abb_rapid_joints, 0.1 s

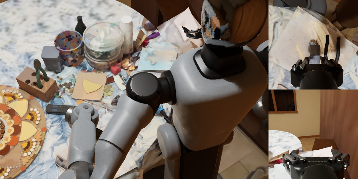R joints -81 78 30 115 9 -25 -7, 544 -211 161, 95 17 -26, 17 -99 -1, 102. L joints 155 -48 -76 -138 52 -29 61, 77 405 42, 1 0 -100, -72 70 -1, 37. Camera -546 420 1363, 55 -17 -82, -30 -95 0
T_ROB_R: MoveAbsJ [-80.9,78.1,30.0,114.8,9.4,-25.1,-7.0], vmax, fine, tool0;
T_ROB_R: g_MoveTo 101.8;
T_ROB_L: MoveAbsJ [154.8,-47.7,-75.5,-137.7,51.7,-28.5,61.1], vmax, fine, tool0;
T_ROB_L: g_MoveTo 36.6;

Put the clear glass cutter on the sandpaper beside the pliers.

T_ROB_L: MoveAbsJ [154.9,-48.3,-75.5,-137.2,52.0,-29.0,60.5], vmax, fine, tool0;
T_ROB_L: g_MoveTo 0.0;
